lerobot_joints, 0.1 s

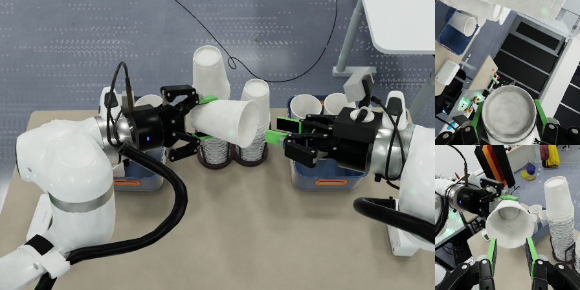R joints 25 -38 0 -139 79 142 -66, 428 -103 452, 44 86 -26, 79 -51 -34, 44. L joints -43 -20 9 -129 -93 151 -11, 491 13 414, 41 -87 -26, 51 -1 86, 68. Camera 0 -4 1058, 55 1 -83, 0 -100 -2
{"right_j1.pos": 25.5, "right_j2.pos": -37.6, "right_j3.pos": -0.1, "right_j4.pos": -139.4, "right_j5.pos": 79.5, "right_j6.pos": 142.1, "right_j7.pos": -66.2, "right_grip.pos": 49, "left_j1.pos": -43.0, "left_j2.pos": -20.0, "left_j3.pos": 9.0, "left_j4.pos": -128.6, "left_j5.pos": -93.1, "left_j6.pos": 151.4, "left_j7.pos": -10.7, "left_grip.pos": 76}

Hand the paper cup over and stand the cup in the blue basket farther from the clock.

{"right_j1.pos": 26.5, "right_j2.pos": -33.6, "right_j3.pos": 1.5, "right_j4.pos": -137.1, "right_j5.pos": 82.1, "right_j6.pos": 144.1, "right_j7.pos": -68.2, "right_grip.pos": 49, "left_j1.pos": -43.0, "left_j2.pos": -20.0, "left_j3.pos": 9.0, "left_j4.pos": -128.6, "left_j5.pos": -93.1, "left_j6.pos": 151.4, "left_j7.pos": -10.7, "left_grip.pos": 77}
